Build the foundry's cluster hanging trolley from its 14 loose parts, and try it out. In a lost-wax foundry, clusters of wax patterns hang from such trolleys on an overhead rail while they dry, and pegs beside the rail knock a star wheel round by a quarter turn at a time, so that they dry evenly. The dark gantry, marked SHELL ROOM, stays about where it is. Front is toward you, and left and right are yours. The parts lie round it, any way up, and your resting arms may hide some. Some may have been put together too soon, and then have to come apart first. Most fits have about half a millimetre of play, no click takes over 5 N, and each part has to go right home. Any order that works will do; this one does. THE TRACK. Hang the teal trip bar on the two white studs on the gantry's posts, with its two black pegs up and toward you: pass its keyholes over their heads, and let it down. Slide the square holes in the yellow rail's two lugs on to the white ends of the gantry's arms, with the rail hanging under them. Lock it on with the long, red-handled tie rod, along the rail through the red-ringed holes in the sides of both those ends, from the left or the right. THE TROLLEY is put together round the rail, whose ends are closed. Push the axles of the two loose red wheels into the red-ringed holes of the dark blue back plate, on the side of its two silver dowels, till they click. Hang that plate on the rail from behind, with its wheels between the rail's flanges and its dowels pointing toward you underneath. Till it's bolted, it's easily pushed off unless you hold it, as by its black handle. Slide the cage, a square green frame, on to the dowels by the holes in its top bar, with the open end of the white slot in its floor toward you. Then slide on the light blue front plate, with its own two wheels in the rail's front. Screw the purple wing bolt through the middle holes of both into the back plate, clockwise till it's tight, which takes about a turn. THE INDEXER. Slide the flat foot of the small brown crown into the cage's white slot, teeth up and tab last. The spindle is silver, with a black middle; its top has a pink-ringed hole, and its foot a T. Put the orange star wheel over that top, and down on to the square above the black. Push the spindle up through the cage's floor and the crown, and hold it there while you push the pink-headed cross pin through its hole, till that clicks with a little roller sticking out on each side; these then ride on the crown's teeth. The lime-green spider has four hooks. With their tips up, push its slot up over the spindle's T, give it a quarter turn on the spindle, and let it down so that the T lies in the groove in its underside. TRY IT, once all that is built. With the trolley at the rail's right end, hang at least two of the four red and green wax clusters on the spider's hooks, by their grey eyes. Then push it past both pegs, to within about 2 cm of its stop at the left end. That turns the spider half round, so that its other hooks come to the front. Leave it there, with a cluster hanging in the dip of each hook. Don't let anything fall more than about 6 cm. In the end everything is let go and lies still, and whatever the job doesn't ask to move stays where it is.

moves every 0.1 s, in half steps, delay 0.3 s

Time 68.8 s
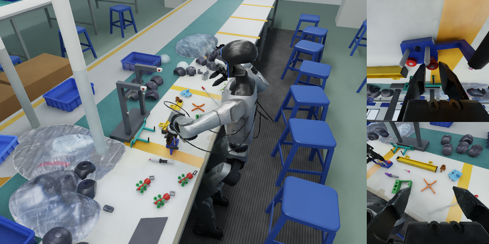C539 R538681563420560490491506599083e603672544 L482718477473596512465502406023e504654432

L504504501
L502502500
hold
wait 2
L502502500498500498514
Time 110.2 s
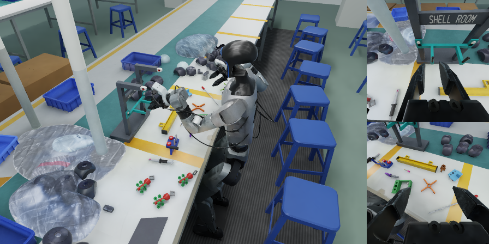C539 R538681563420560490491506599083e603672544 L459675496417551523527502596024e513680467

L507508505497504495500
L505506505
L504504503
L504502503
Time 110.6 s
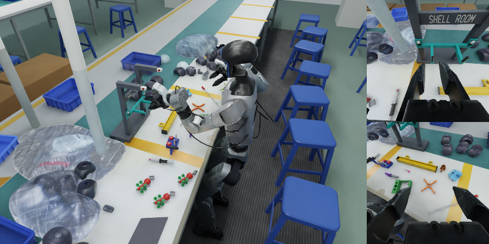C539 R538681563420560490491506599083e603672544 L459675496417551523528502596024e513680467

hold
hold
hold
L500502500502502498500e500502498
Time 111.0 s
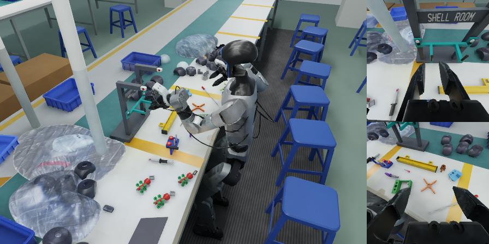C539 R538681563420560490491506599083e603672544 L460676497418551524529502596024e513680467

L502508502509504495500e501504496
L504514503518508488500e503510490
L504518501529510484500e506514485
L506516501537514481500e507516479
L508512497545516482500e510520475
L511504494553516483500e512522471
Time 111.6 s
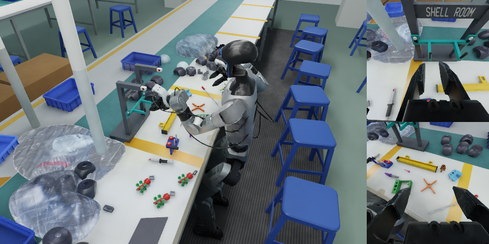C539 R538681563420560490491506599083e603672544 L460678497421554529532496595024e514682466

L514492488559516486500e516524470
L515480482562516491500e517524468
L516468474563516495500e519522468
L517460464563512501500e519522468
